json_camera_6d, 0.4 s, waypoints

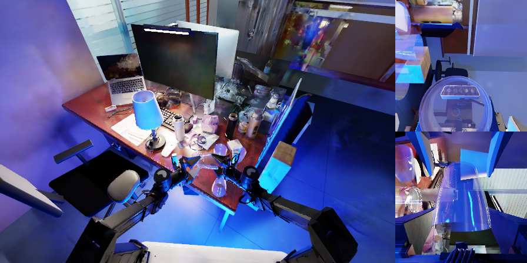R 70 134 741, -76 -47 45, 0 -69 -72, 73. L 2 147 732, 78 -45 43, 0 -69 -72, 87. Camera 846, 0 -69 -73
{"right": {"position": [0.070, 0.134, 0.741], "rotation": [-0.653, 0.549, -0.521, -0.005, -0.691, -0.722], "gripper": 0.073}, "left": {"position": [0.002, 0.147, 0.732], "rotation": [-0.620, -0.564, 0.545, 0.000, -0.694, -0.720], "gripper": 0.087}}

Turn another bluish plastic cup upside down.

{"right": {"position": [0.070, 0.134, 0.741], "rotation": [-0.654, 0.549, -0.521, -0.006, -0.692, -0.722], "gripper": 0.050}, "left": {"position": [0.025, 0.132, 0.744], "rotation": [-0.624, -0.567, 0.538, 0.000, -0.689, -0.725], "gripper": 0.088}}
